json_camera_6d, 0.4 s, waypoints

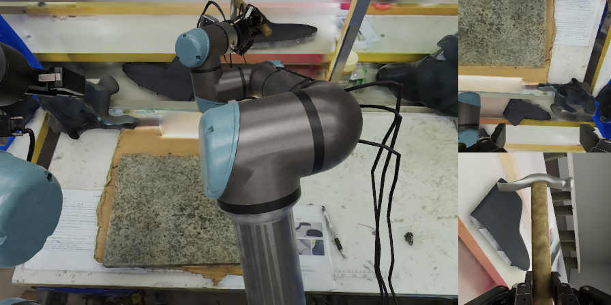R 87 -354 965, 55 -43 71, 26 -73 -63, 25. L -280 -94 544, 1 1 100, -100 2 1, 87. Camera 859, 0 -52 -85
{"right": {"position": [0.087, -0.354, 0.965], "rotation": [-0.790, -0.539, 0.293, 0.261, -0.727, -0.635], "gripper": 0.025}, "left": {"position": [-0.280, -0.094, 0.544], "rotation": [0.018, 1.000, -0.008, -1.000, 0.018, 0.013], "gripper": 0.087}}

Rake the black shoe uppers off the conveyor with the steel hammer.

{"right": {"position": [0.201, -0.398, 0.995], "rotation": [-0.615, -0.688, 0.386, 0.302, -0.657, -0.691], "gripper": 0.000}, "left": {"position": [-0.280, -0.094, 0.544], "rotation": [0.018, 1.000, -0.008, -1.000, 0.018, 0.013], "gripper": 0.087}}
